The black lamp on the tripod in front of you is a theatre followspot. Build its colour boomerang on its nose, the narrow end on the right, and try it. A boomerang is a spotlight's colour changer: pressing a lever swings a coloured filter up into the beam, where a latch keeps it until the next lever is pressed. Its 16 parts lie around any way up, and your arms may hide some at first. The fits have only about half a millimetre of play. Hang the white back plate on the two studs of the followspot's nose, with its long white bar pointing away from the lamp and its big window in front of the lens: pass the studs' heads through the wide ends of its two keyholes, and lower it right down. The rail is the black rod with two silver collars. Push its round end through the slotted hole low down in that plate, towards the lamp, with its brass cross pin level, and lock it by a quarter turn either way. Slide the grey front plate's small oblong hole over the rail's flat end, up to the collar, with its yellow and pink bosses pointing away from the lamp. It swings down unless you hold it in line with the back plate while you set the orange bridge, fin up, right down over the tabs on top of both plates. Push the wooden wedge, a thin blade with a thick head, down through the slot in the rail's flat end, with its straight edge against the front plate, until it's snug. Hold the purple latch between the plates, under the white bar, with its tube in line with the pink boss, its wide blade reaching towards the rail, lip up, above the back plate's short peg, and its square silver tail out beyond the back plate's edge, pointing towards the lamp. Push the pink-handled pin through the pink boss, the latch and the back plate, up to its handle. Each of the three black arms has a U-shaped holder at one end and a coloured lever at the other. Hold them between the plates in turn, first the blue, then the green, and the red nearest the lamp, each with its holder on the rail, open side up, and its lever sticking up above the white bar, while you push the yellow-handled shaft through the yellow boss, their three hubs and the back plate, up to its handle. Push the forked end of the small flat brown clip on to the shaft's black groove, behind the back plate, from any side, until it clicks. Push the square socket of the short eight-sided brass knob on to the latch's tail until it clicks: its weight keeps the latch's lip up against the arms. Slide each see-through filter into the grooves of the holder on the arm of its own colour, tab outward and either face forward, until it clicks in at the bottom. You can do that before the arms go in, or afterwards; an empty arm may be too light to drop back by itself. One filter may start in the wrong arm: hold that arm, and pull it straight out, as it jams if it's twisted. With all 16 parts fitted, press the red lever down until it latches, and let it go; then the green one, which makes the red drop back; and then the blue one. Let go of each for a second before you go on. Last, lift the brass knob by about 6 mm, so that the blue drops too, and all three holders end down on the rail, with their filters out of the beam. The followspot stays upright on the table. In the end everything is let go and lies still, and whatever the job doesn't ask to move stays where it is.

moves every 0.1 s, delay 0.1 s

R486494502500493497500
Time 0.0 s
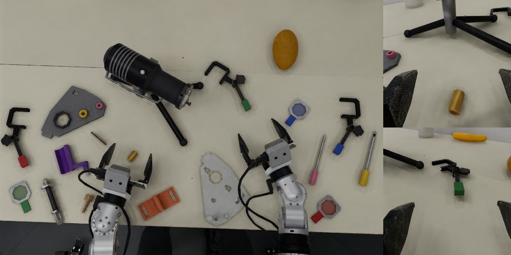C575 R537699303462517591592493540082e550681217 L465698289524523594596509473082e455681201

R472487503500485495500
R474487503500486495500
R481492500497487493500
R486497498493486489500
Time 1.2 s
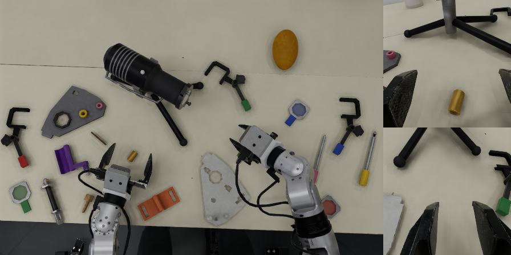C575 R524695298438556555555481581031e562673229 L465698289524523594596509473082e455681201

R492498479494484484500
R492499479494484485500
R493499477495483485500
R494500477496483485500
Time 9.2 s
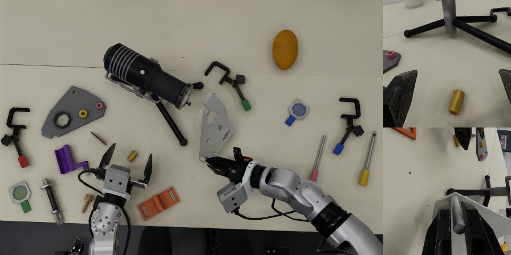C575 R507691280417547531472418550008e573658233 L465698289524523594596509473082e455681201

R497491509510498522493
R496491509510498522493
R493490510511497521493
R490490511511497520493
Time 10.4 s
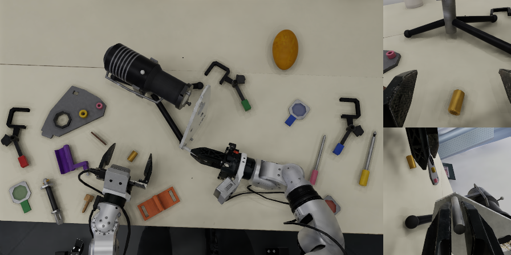C575 R498688285404499528509404527008e559667241 L465698289524523594596509473082e455681201

R496491508504500504493
R499492507502500503493
R501493506
R501493505
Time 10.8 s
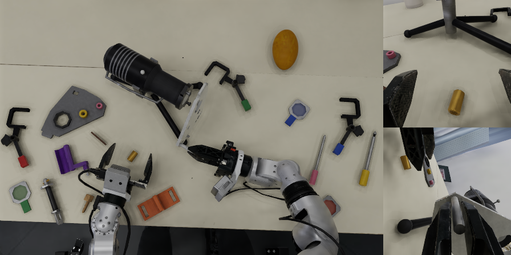C575 R496687286404496527511404524008e557667243 L465698289524523594596509473082e455681201

R501493504
R500493504
R500492505
R501493504
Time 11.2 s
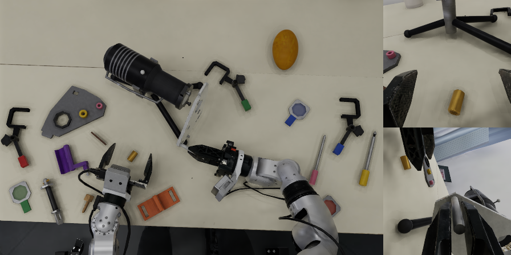C575 R497687286404495527511404524008e557667243 L465698289524523594596509473082e455681201

R501495503
R501497502
R501498502
R501499502
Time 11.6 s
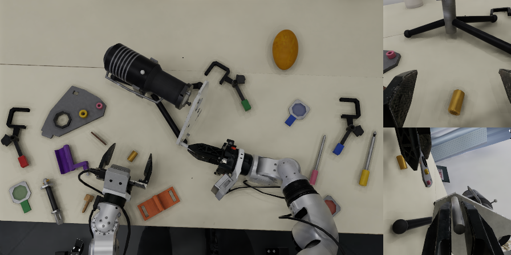C575 R496686287404494527513404524008e557667244 L465698289524523594596509473082e455681201

hold
hold
hold
hold
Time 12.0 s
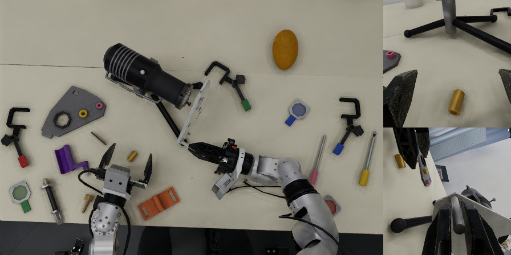C575 R497685288404494528513404523008e557667244 L465698289524523594596509473082e455681201

R497500501
R494499502
R492499503
R492500504
R495500503
R498501501
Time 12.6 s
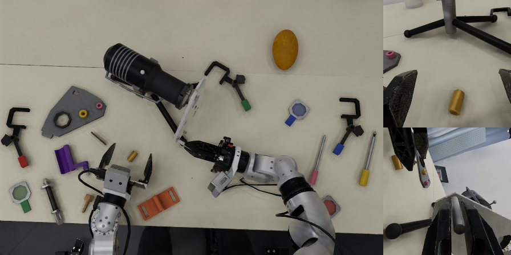C575 R495685288404493527513404523008e555667245 L465698289524523594596509473082e455681201

hold
hold
R497501502
R494501503
R493502503
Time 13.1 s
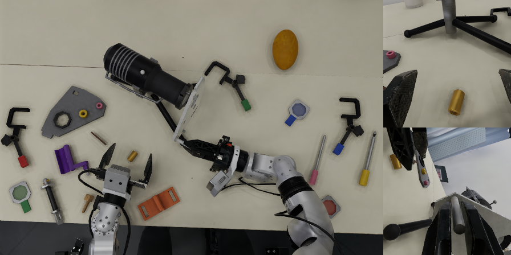C575 R494685289404493528513404523008e555667245 L465698289524523594596509473082e455681201

R493502502
R493502503
R493501503
R496502502
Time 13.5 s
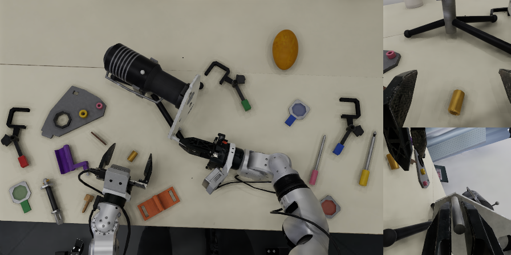C575 R491685291404493528513404523008e553667246 L465698289524523594596509473082e455681201

R498502500
R499502499
R499501498
R499502498
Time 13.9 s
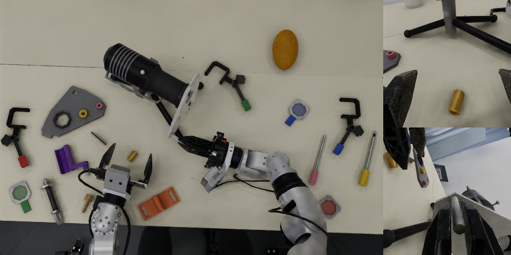C575 R491685291404493528514404523008e552667247 L465698289524523594596509473082e455681201

R499501498
R499501498
R499501499
hold
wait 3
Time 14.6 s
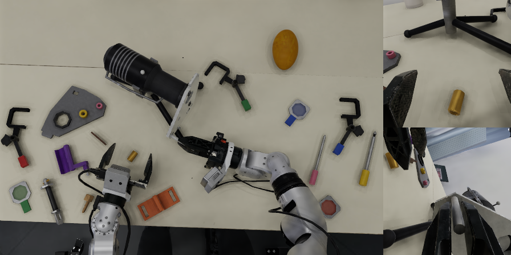C575 R491685291404494528513404523008e552667247 L465698289524523594596509473082e455681201

R499502499
R499504498499500501493
R499506498498499501493
R499507498497499501493
R500506499
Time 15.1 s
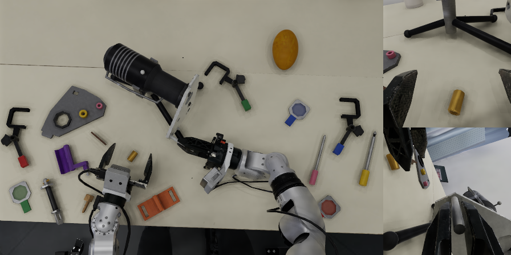C575 R491686291404492528515404524008e551667247 L465698289524523594596509473082e455681201

R501505500
R501505499
R500505499
R500505499
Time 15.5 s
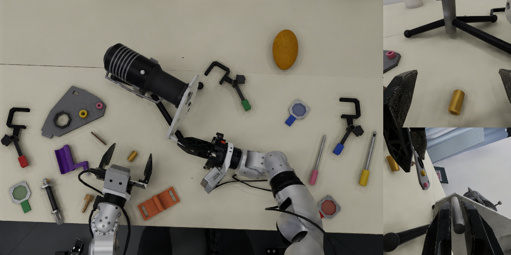C575 R491686291404491527516404525008e550667248 L465698289524523594596509473082e455681201

R500505499
R500504499
R500504500
R500504499
R500504499
R500504499
R500503499
R500503499
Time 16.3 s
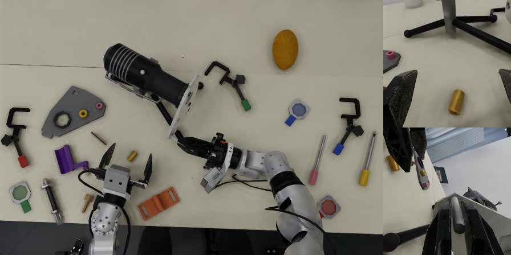C575 R491686291404491527516404525008e550667248 L465698289524523594596509473082e455681201

R500503499
R500503499
R501503499
R501502500
R500502499
R500502499
R500502499
R500503499
R500503498498500500493
R500504498496499501493
R500504499496499500493
R501504499
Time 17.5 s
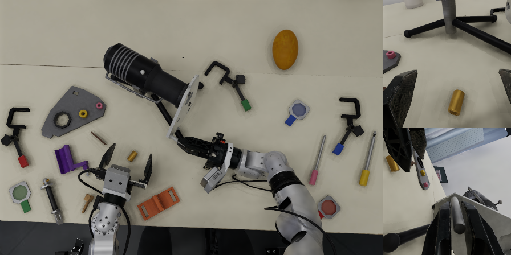C575 R491686291404491527517405526008e549667248 L465698289524523594596509473082e455681201

R501503499
R501503499
R500503499
R500503499
R500503499
R500503499
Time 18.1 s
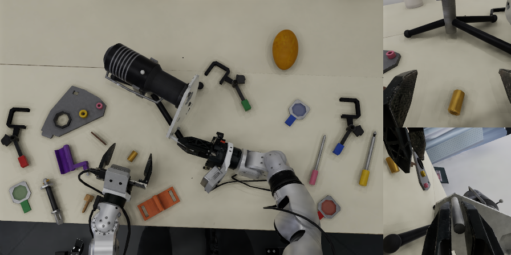C575 R491686291404491527517405528008e549666249 L465698289524523594596509473082e455681201

R500503499
R500503499
R500503499
R500503499
R500503499
R500503498498499500493
R499504498496499501493
R500504498496499501493
R500503498
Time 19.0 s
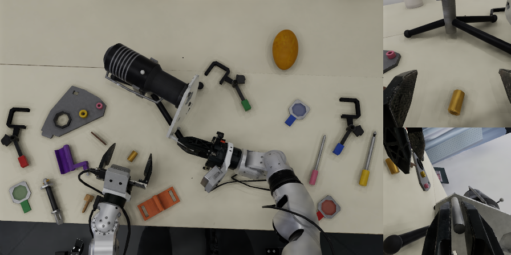C575 R491686291404490527519406530008e548666249 L465698289524523594596509473082e455681201

R500503498
R500503498
R499503498
R499503498
R500503498
R500503498
R500503498
R499503498
R499503498
R500503498
R500503498
R500501498499499499514
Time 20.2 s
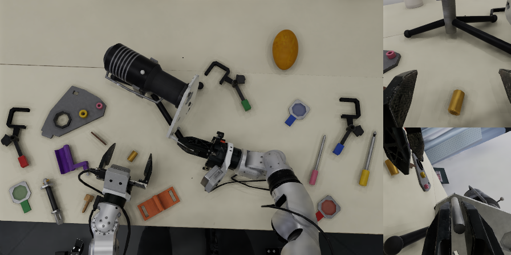C575 R491686291404489528519407531008e547666249 L465698289525523594596509473082e455681201

R500498498498499500506
R500497498
R500495500
R501498500
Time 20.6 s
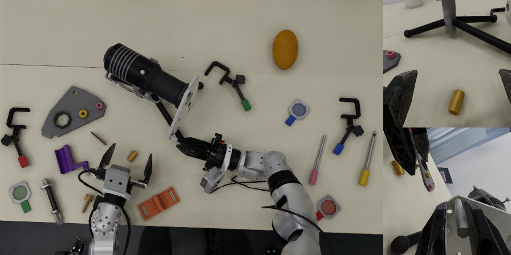C575 R490688290404492527517407533015e547667249 L465698289525523594596509473082e455681201

R501499500
R501500500
R501501500
hold
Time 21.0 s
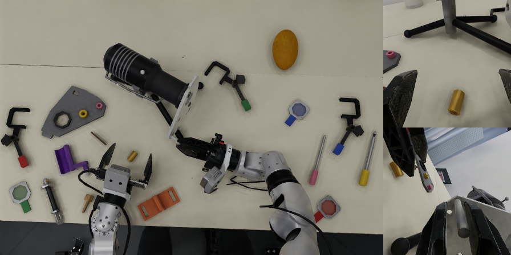C575 R490688290404490527519408533014e546667250 L465698289525523594596509473082e455681201

hold
hold
hold
hold
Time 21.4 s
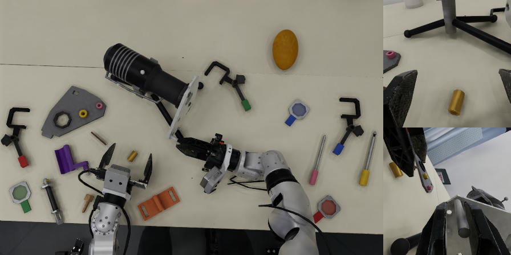C575 R490688290404489527520408533014e546666250 L465698289525523594596509473082e455681201

hold
hold
R501499501501500499516
R501500501501500499516
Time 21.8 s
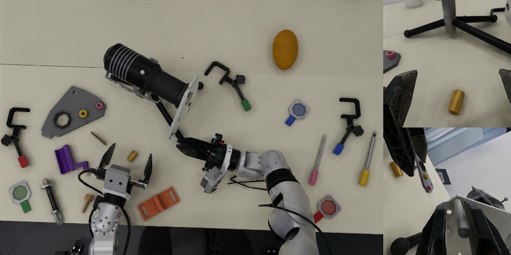C575 R490688290404490526518407533017e546666250 L465698289525523594596509473082e455681201

R500498501501500501510
R499495502
R500495502
R500496501
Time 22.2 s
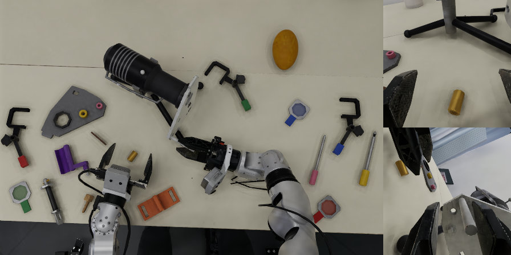C575 R490689290404492526517407533030e545666250 L465698289525523594596509473082e455681201

R500497501
R500497502
R500498502
hold
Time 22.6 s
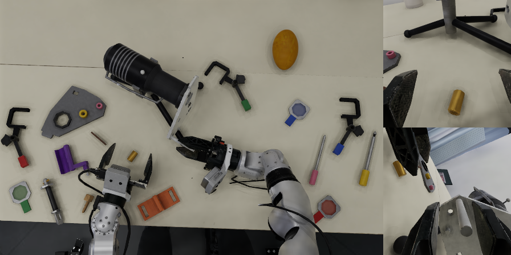C575 R490688290404491526517407533030e546666250 L465698289525523594596509473082e455681201

hold
hold
R509501497 L497498500502504507500
R519502495 L494495500504508513500
R526503493 L491494499506511519500
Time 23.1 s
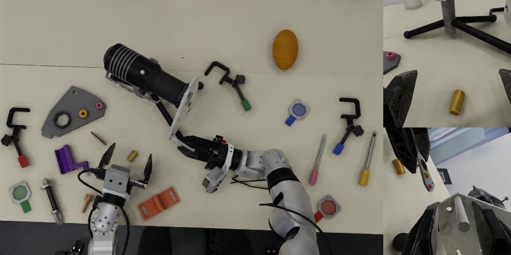C575 R491688290404491526518407532030e546666250 L464697289525523594595510472082e454681201

R526504491 L490494497506511519500
R526505490 L490494496505512519500
R527505490 L489495494504512519500
R517505492 L488496493503512520500
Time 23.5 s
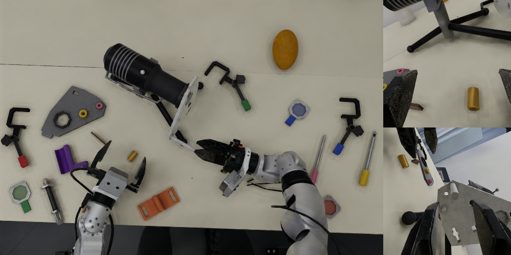C575 R502688288404490527519407532030e551665249 L462695288535523591584535459082e447678201

R509504494 L488497492503512519500
R502504497 L488497491502513519460
R502503498 L488498491501513519460
R501503498 L487498491501513519464
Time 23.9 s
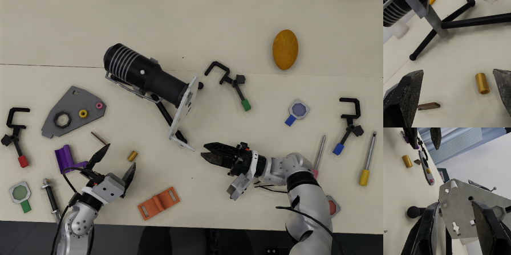C575 R504689287404490526518407532030e553664248 L459694286544529585567553448059e440674201

R502503499 L487498491500513519484
R501503499 L487498491500514519494
R501502499 L487498491500514519500
L487498491499513518500
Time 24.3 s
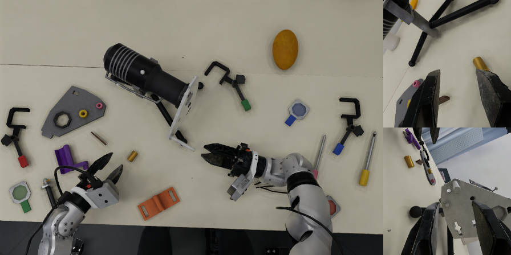C575 R505689286404491526518407532030e553664248 L456694282551538577543566438034e434669202

L487498491499513518500
L486498491499513518500
L485498491499513519500
L485498492498513519500
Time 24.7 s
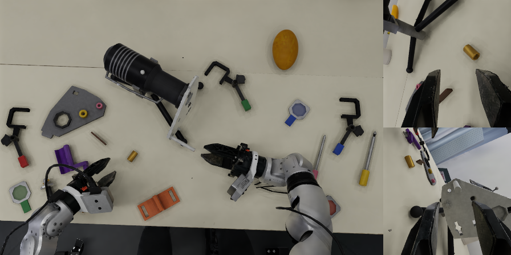C575 R505690286404491526518407533030e553664248 L453694279555550567517572432033e429663204

L485498492498513519500
L484498493498513518500
L483497493498513518500
L482497494498513518500
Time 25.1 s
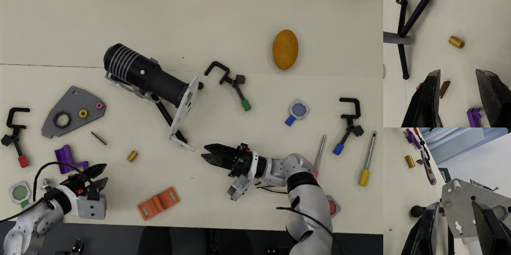C575 R505690286404491526517407533030e553665248 L450694275554564555489570430033e425658206

L482496495498513518500
L481496496498513518500
L480495496498513519500
L479495496498513519500
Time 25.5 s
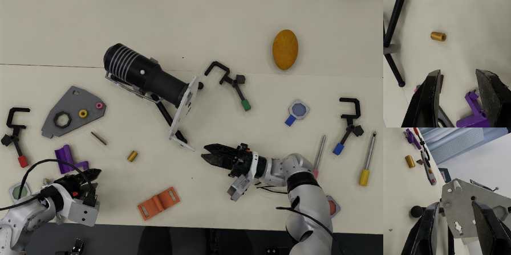C575 R505690286404491526517407533030e553665248 L446694272548576543462563432033e422652209

L478495497498513519500
L477495498498512518500
L476495498497512518500
L474496496496512519500
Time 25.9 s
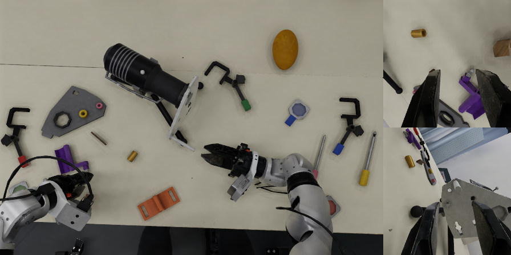C575 R505690286404491526517407533030e553665248 L440694270537587533439550439033e420646213

L472496496496512519500
L469497495496511519500
L468498495496511519500
L466501492494510519500
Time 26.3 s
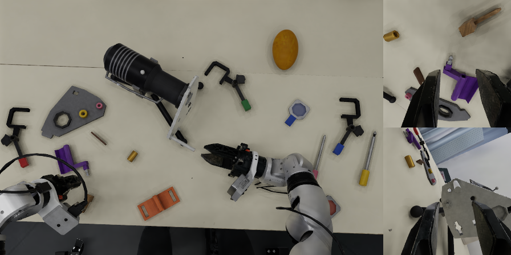C575 R505690286404491526518407533030e553665248 L432694267522595523420531448033e420642216

L466504491494509517500
L472503493495506513500
L477506493496504510500
L482506494496502507500
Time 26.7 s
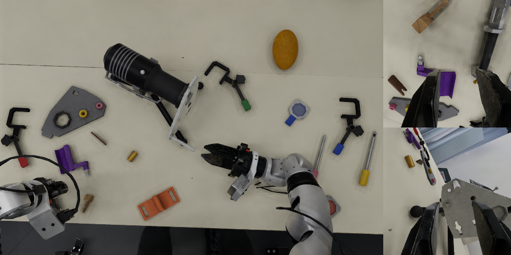C575 R505690286404491526518407533030e553665248 L424696264508599515411513457033e420640219

L484506495497501506500
L486505496497501505500
L488504497498500505500
L489502499499500504500
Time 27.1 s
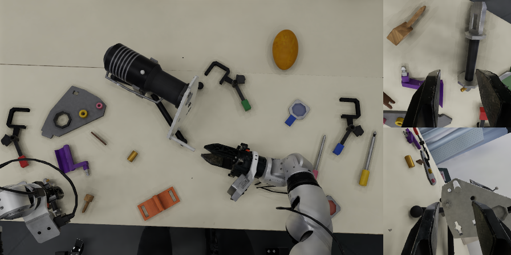C575 R505690286404491526518407533030e553665248 L420699262502600509408506460033e420642220

L490502499499500504500
L489502499499500504500
L489501499499500503500
L491499501e500494502
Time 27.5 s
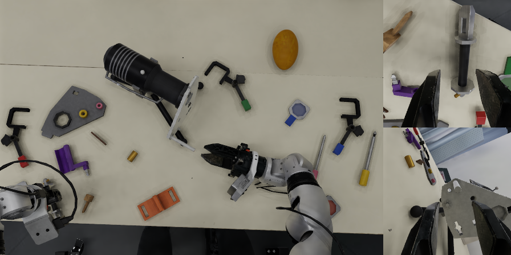C575 R505690286404491526518407533030e553665248 L418701260499600506407502462033e420643220

L493498502e500493501
L494497503502498502500
L495496505502498502500
L494495505502498502500
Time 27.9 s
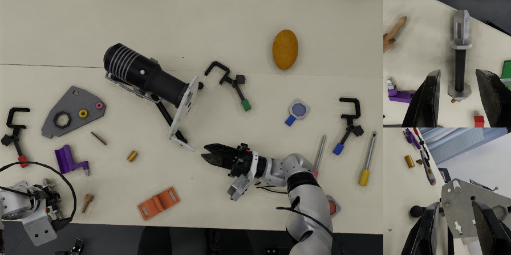C575 R505690286404491526518407533030e553665248 L418702259499600505407501463033e420642220

L493494506502498502500
L495496503502498501500
L497497503
L498498502
